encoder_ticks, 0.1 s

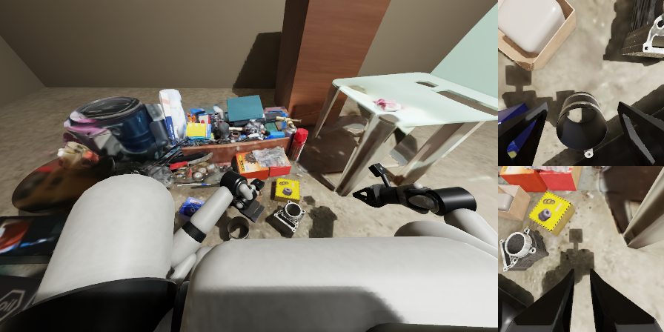R joints 39 55 46 -129 39 53 -44, 404 -373 200, 53 38 -76, 38 -91 -19, 19. L joints 4 25 -32 -125 24 89 10, 382 59 122, 16 -16 -97, -62 -79 2, 89. Torso joints 11. Base. Camera 63 62 726, 69 -2 -73, -2 -100 1
2494,2678,2575,577,2493,2651,1543,19,2096,2338,1684,623,2326,3064,2158,89,11,0,0,2048

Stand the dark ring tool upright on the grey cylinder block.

2508,2680,2595,577,2493,2642,1529,19,2096,2353,1681,613,2339,3064,2169,90,11,0,0,2048
